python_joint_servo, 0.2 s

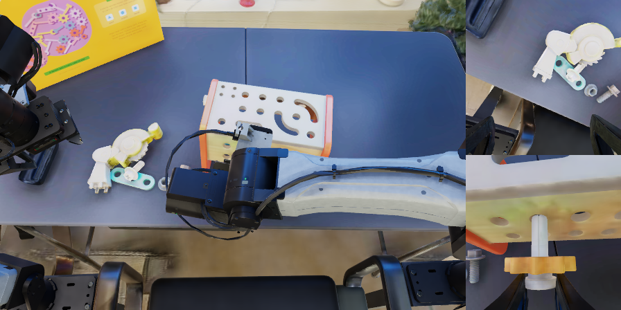R joints 79 126 111 -69 40 91, 190 21 118, 64 -4 -76, -20 -97 -11, 25. L joints -17 71 73 -82 0 -45, 209 336 191, 16 -5 -99, 46 -88 12, 80. Camera -71 52 670, 48 -3 -88, -4 -100 1
right.servo_j([1.382, 2.203, 1.940, -1.205, 0.695, 1.590])
right.gripper.move(0.025)
left.servo_j([-0.302, 1.241, 1.267, -1.428, 0.000, -0.788])
left.gripper.move(0.080)

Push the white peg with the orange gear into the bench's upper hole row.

right.servo_j([1.361, 2.199, 1.953, -1.209, 0.658, 1.569])
right.gripper.move(0.000)
